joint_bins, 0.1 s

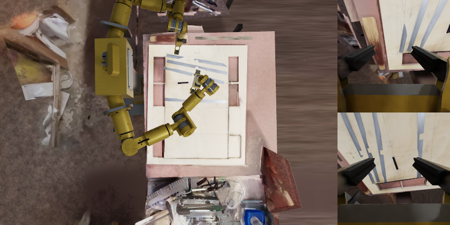R joints -15 97 58 -43 38 112 63, 421 -41 155, -8 10 -99, -28 -96 -7, 90. L joints 17 81 -35 -100 -84 124 -95, 310 223 136, -11 0 -99, -11 -99 1, 91. Camera 278 -312 2025, -2 4 -100, 100 -2 -2

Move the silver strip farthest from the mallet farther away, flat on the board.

131 124 110 127 143 120 126 255 128 128 128 128 128 128 128 255
